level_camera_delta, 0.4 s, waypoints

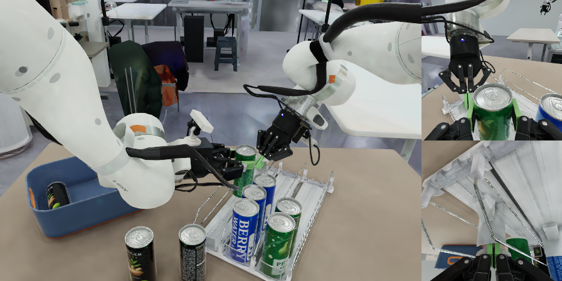R 148 489 743, -53 79 -29, 48 0 -88, 0. L 96 420 658, 92 15 37, 37 0 -93, 53. Camera 562, 1 49 87, 100 -3 0

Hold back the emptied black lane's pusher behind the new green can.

R502500503499503501499 L500515502500500500472
